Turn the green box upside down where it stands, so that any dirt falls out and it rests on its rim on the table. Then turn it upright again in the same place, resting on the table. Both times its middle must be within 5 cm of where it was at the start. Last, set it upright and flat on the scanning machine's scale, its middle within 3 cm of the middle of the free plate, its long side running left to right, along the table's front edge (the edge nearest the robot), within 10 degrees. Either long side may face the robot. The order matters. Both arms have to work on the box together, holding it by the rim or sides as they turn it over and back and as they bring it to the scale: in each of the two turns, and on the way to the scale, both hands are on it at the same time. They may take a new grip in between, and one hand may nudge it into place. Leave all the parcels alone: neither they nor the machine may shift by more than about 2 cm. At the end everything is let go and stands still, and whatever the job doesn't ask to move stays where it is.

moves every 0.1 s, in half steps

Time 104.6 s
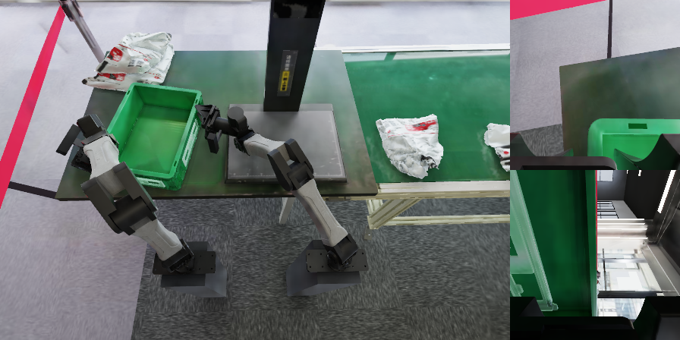C562 R449702423404499528501400501040 L374708359432573509516503599052

R467510468498492498500 L496532504
R464510464498490498500 L493528505
R462510462498490498500 L493526505
R460510460498488498500 L496522504
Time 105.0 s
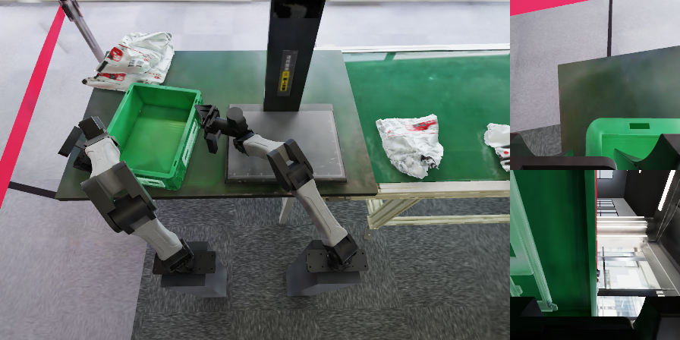C562 R449701423405499530501400500041 L374710359432573509516503599052

R456510455498488498500 L498520502
R458510455498486498500 L498518500
R458512455498486498500 L498516500
R460512456498486498500 L498516500
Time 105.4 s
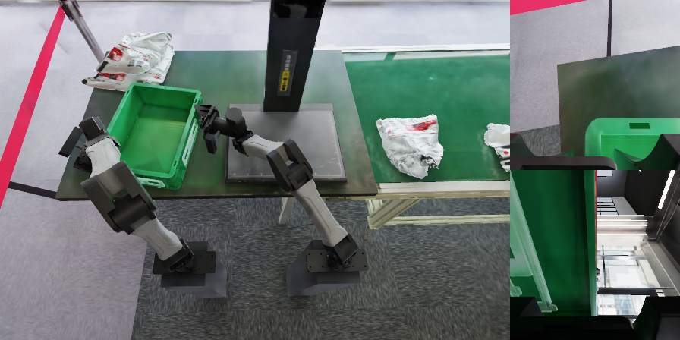C562 R448701423405499531501400500041 L374711360432572510516502599052

R460512456498484498500 L498516500
R460512456498484498500 L498512500
R460510456498484498500 L498506502
R462512458498484498500 L496502504
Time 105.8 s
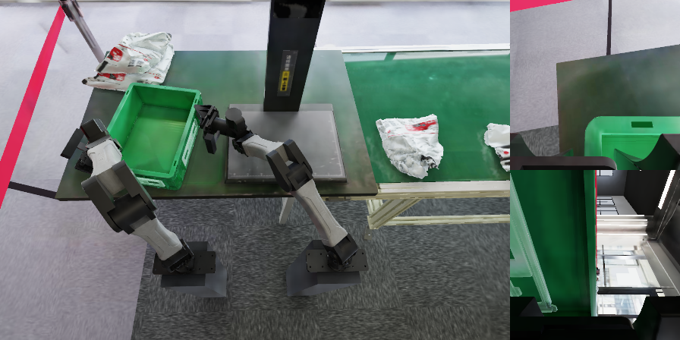C562 R448701422405499530501400500041 L374712360431572510516502599052

R464512458498484498500
R473512467498488498500
R504512500
R513512509 L502500496
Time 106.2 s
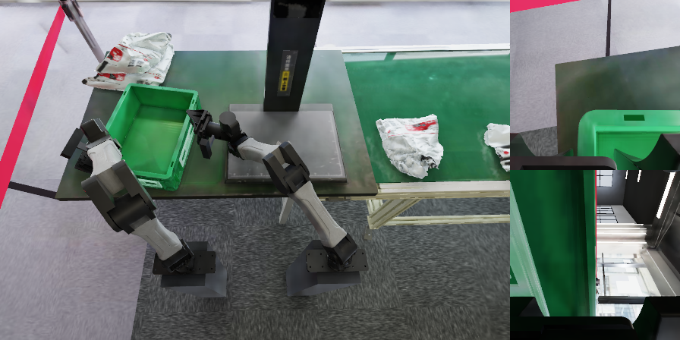C562 R442701416403499525501400500041 L374712360431572511516501599052

R513512509
R511512509
R513510511
R513512511
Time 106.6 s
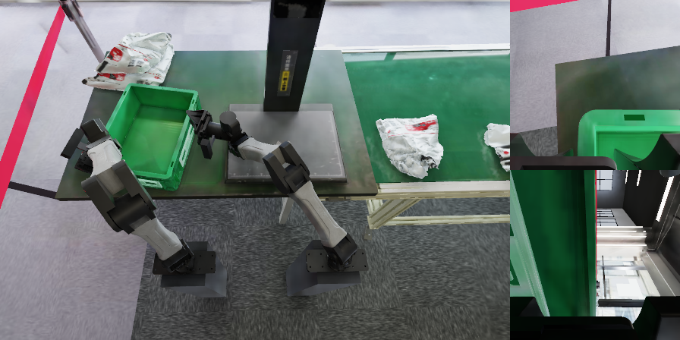C562 R442701416403499522501400500041 L374713360431572511516501599052

R511510513
R513510513498506498500
R511510513498506498500
R511510513498506498500
R511510513498506498460 L500500496498500498460
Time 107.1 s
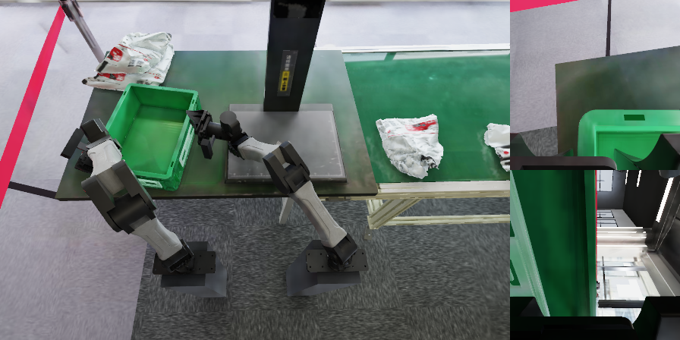C562 R441701416402499522501400500041 L374713360431572511516501599052

R509510511498504498460 L500500498498500498460
R507506509500504498472 L500500498498500498462
R503506506498504498493 L501498506502502498483
R503508506498504498495 L501500506502502500484
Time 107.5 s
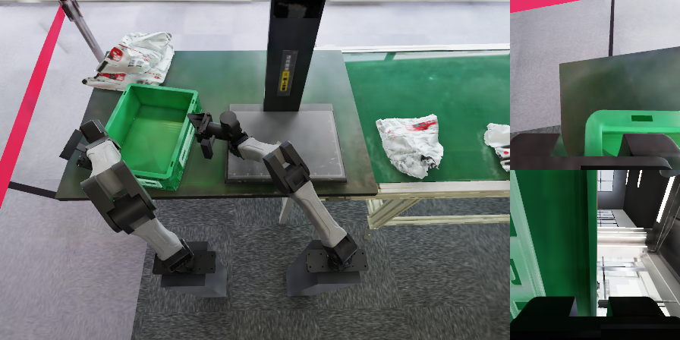C562 R442701416402500522500400500005 L373713358431572509515502599017

R505508507496504500495 L501500506502502500484
R503508506496504500495 L501500506502502500484
R498486500500502502495 L501494512
R491464493504500502495 L500488516500500500490
R489434491507500507495 L498476520
R489406491511500509495 L495464524498498502490
R491378491515500512495 L493454525
R491376491517500512495 L495460524
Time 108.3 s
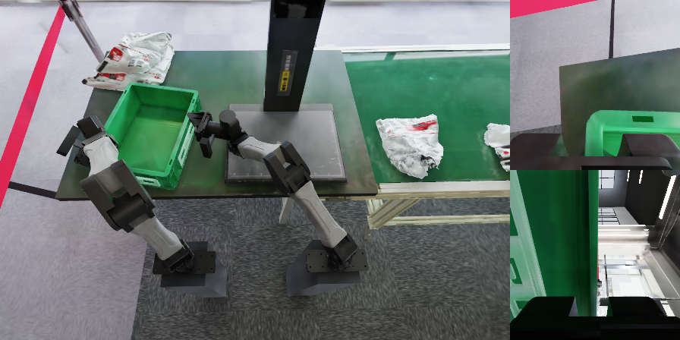C562 R442701416403501524499400503005 L373710360432573508515504599016

R506340479519504512495 L502430520500502504490
R505342476523502514495 L504438517
R505348476524502517495 L502448514
R496356479530498519494 L499460514505498507490
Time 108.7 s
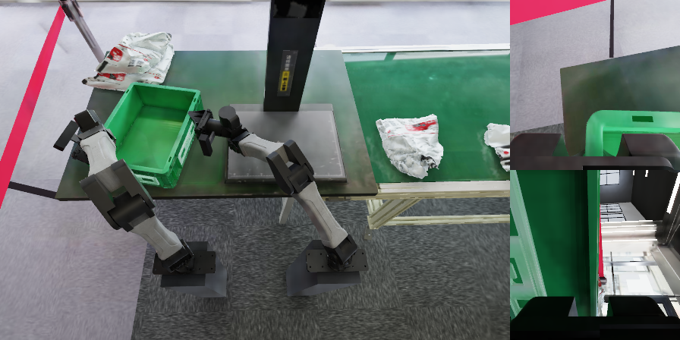C562 R443698416403506525496400507005 L373706360433574507517507598015

R509320471532504521494 L502422518507504509490
R509320471532504521494 L502422518507504509490
R507324473532502521494 L500426518509502509490
R496332479536500524494 L496440520513500509490
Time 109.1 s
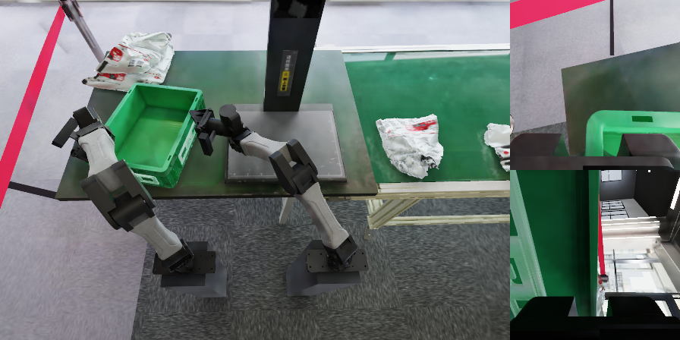C562 R445695414404508527494401510005 L374703359434575506519509598015

R494344479536498524494 L494442519513500511490
R494346479536498524494 L494442521515500512490
R494346481536498524494 L494442521515500512490
R494350481536498524494 L492446521515500512490
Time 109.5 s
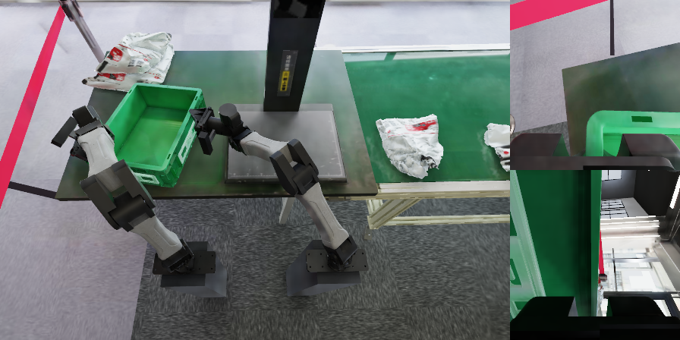C562 R445694414404508528495401509005 L375703359434575506519509598015

R522330460534508524494 L505420525515510512490
R520344460534506524495 L504430521513508509490
R512358465534502524495 L502446516511504507490
R519352458533506526495 L506438519513508505490
